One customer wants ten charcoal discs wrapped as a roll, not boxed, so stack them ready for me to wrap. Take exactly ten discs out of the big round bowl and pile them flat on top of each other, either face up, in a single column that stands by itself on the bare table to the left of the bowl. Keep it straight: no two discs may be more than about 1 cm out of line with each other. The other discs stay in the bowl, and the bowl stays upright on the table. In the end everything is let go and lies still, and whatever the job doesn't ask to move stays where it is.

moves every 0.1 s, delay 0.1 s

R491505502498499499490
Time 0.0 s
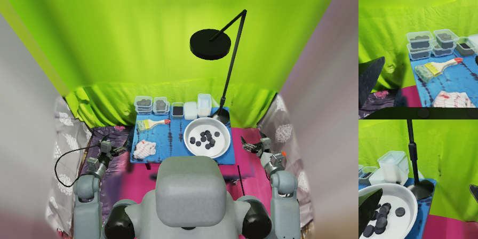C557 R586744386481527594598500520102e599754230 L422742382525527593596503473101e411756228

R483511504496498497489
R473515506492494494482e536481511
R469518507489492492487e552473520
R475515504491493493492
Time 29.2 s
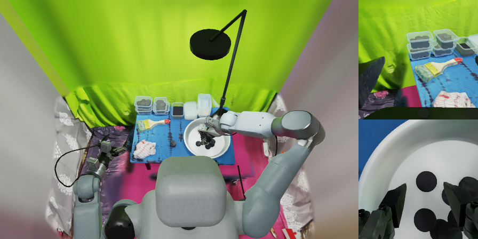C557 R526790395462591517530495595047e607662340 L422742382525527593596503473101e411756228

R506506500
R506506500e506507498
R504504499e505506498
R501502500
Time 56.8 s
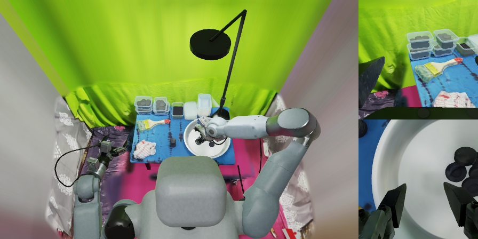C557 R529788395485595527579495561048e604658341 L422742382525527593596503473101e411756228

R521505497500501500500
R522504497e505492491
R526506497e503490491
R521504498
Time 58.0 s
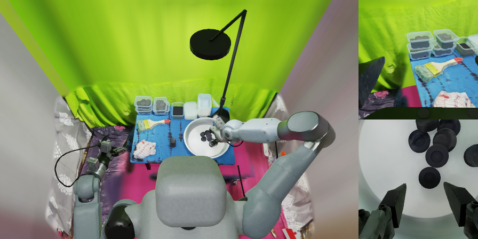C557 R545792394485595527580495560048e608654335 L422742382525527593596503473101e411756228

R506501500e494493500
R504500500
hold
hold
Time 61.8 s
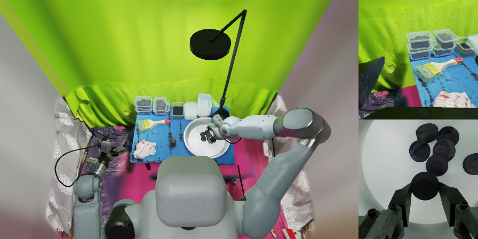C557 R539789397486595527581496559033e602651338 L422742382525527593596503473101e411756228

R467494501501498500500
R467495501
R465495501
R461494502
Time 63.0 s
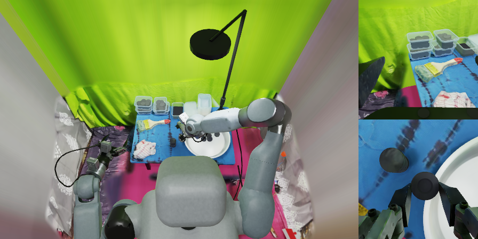C557 R498783396485595527579495561033e575651350 L422742382525527593596503473101e411756228

R478501502
R475500501
R481499502
R486500503e501515507
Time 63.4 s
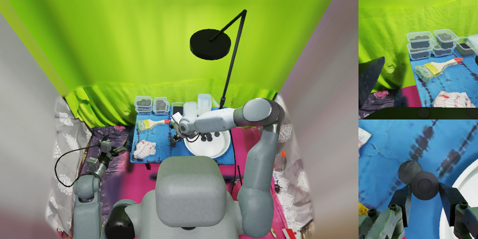C557 R491783396485595527579495561033e573655353 L422742382525527593596503473101e411756228

R488500502e505518507
R491503501
R493504501
R495506502
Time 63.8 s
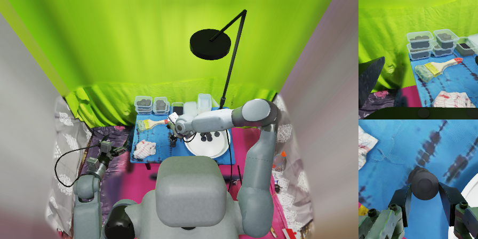C557 R487784396485595527579495561033e573659355 L422742382525527593596503473101e411756228

R494506502e501514506
R494506502e503516506
R495504500
R498501501500499500516
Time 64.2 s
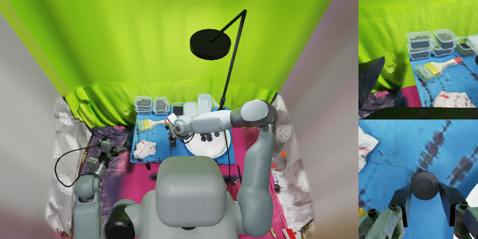C557 R485786397485595527579495561033e573663357 L422742382525527593596503473101e411756228

R500500502500499500516
R499500502500500500512
hold
hold
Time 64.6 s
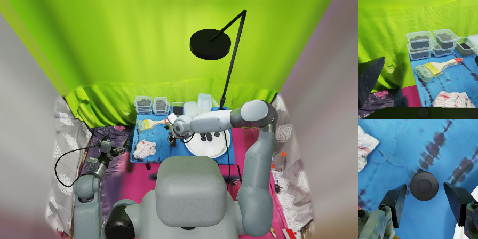C557 R485786397485595527579495562048e574663357 L422742382525527593596503473101e411756228

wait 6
R504493498
R508486496
R521487496503500500500
R532493497506500501500
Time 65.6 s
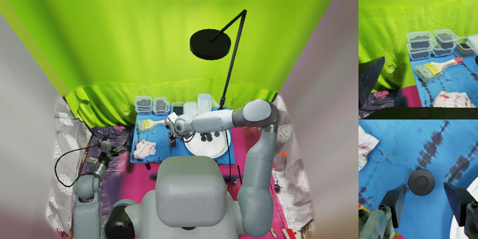C557 R488782397485595529579494561048e578661355 L422742382525527593596503473101e411756228

R532499495506500501500e534500488
R532503495506500501500e533504488
R533505496507500501500
R538507495507501501500
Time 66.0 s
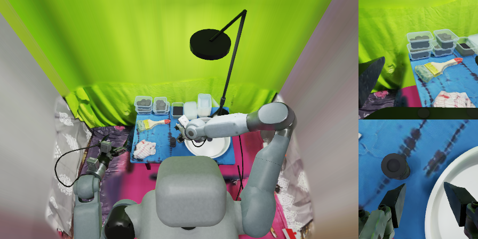C557 R502782397483591539579489560048e591661350 L422742382525527593596503473101e411756228

R537507495508500501500
R538509496508500501500
R538510495507501501500e538517480
R538510495507501501500e539520478
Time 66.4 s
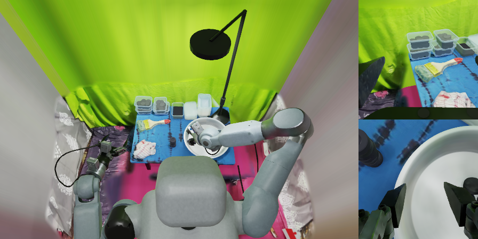C557 R517784398482585550580483558048e604664343 L422742382525527593596503473101e411756228

R536511495507501502500
R536512495507501502500
R534512496506501501500
R530512495505500501500
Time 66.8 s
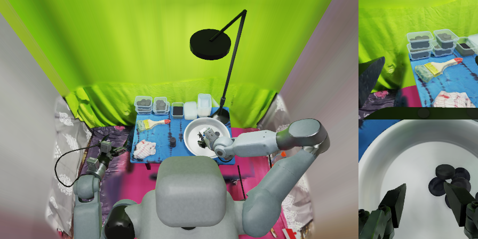C557 R531788398480578560581478555048e617671335 L422742382525527593596503473101e411756228

R524509496504500501500e522515480
R520508496503501501500e519515482
R514506497503501501500
R508503498
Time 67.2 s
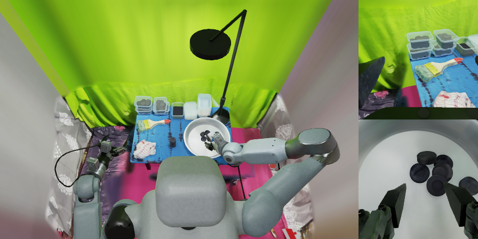C557 R539790398479573565581476553048e624675329 L422742382525527593596503473101e411756228

R507504498
R507503499
R508503500501500500500
R508502501
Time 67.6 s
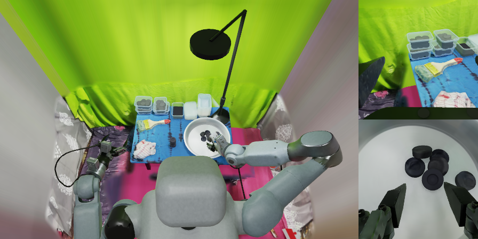C557 R542791398479573565581476553048e626676327 L422742382525527593596503473101e411756228

R508503500
R508503500
R506501501501500500500
R503500501e504504495
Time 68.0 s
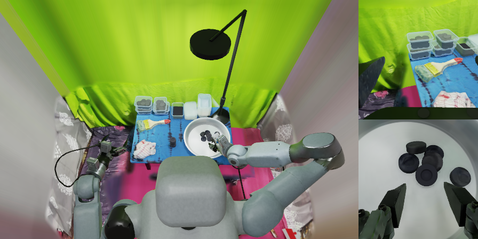C557 R545792398479573566581475553048e627676325 L422742382525527593596503473101e411756228

Re503504496
hold
hold
hold
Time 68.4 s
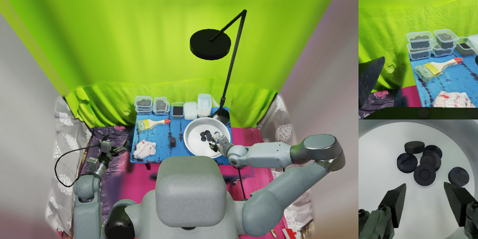C557 R545792398479572566581475553048e627678325 L422742382525527593596503473101e411756228

hold
R499504504500500501500
R498509508
R497513511500499502500
R495514511
R497512510
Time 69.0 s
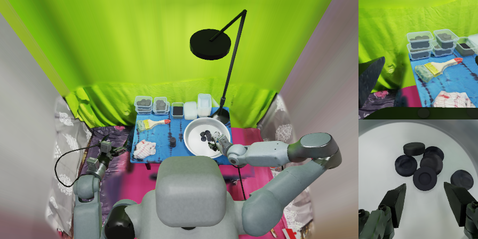C557 R544796402477572566582477553048e626679328 L422742382525527593596503473101e411756228

R496509508
R497507506
R497507505
R498504503499500501478
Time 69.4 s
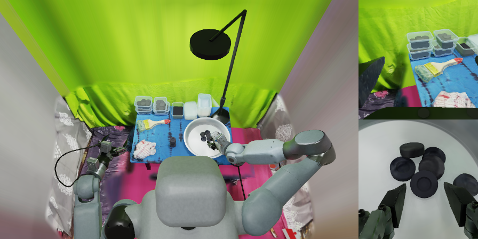C557 R543799405477572566581477553048e624681331 L422742382525527593596503473101e411756228

R499502501499500501478e502504499
R500500501500500500484
R499500500500500500493
R499500499500500500493
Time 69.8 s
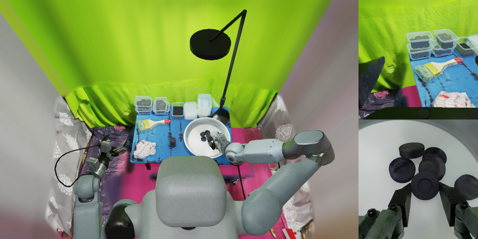C557 R542800405477572566582478553034e624682331 L422742382525527593596503473101e411756228

R499500499500500500493
R500496499
R499491499
R499482500
R499477500
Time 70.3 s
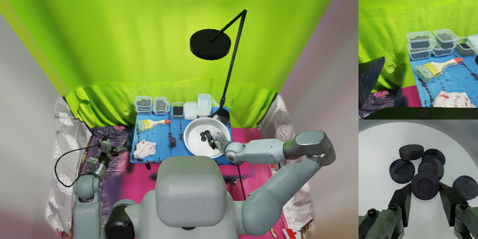C557 R543797405477572565582477553034e625680329 L422742382525527593596503473101e411756228

R499475501
R499476501e510496484
R498485500e508500489
R497493501
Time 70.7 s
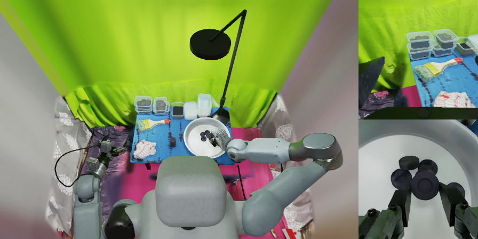C557 R543789405477572565582478553034e627678325 L422742382525527593596503473101e411756228

R498498500
hold
hold
R492497499499500500490
R484494498498501500490
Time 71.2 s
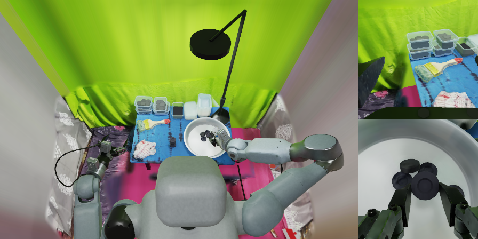C557 R542788405478573565582478553034e626678326 L422742382525527593596503473101e411756228

R472492497495502500504
R465492496492504500500
R467491497493503500490
R467491498493502499490e482503522
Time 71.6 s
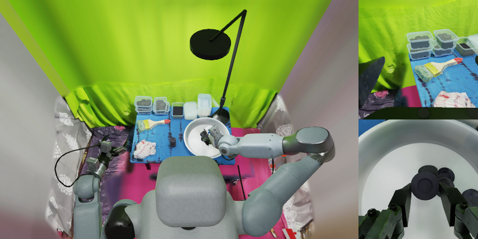C557 R530786403481579559584483551034e620676334 L422742382525527593596503473101e411756228

R467493497492504499504e479504524
R462491499493504500500
R463493498492504499490
R463493499492504499490
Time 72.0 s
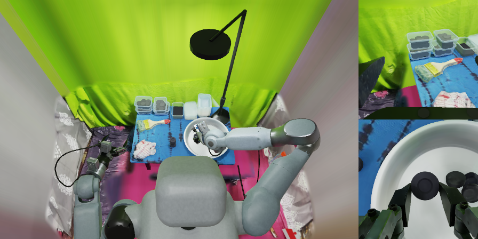C557 R517784400486586549587487547034e609676343 L422742382525527593596503473101e411756228

R464492500492504500504e471502522
R464493499492504500500e470504521
R463495499492505500490
R464495499492504499490
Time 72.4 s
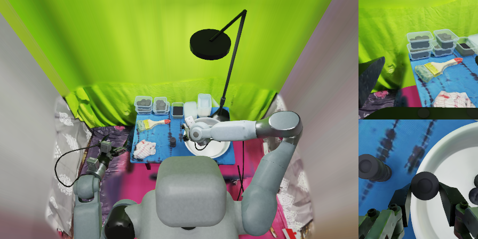C557 R502782398489592539590492543034e597675352 L422742382525527593596503473101e411756228

R480496502496503499504
R483497503498502500500
R482500499496502500490e485510509
R478500499496502500490e484513510
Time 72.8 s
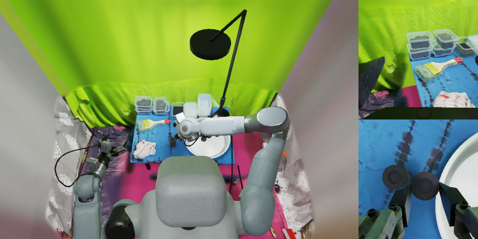C557 R494780398492594533591494541034e588675356 L422742382525527593596503473101e411756228

R483500500497502500504
R486500500
R490500500499501500490
R493503500e497515503
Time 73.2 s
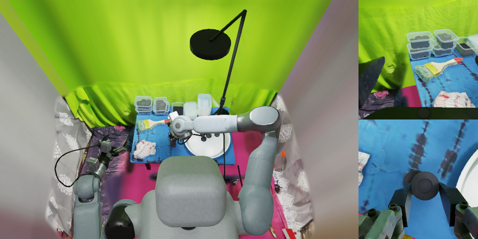C557 R488781397492595530592495540034e583679359 L422742382525527593596503473101e411756228

R496505500499501500504e500519503
R496507499
R496507500500500500490
R496506501
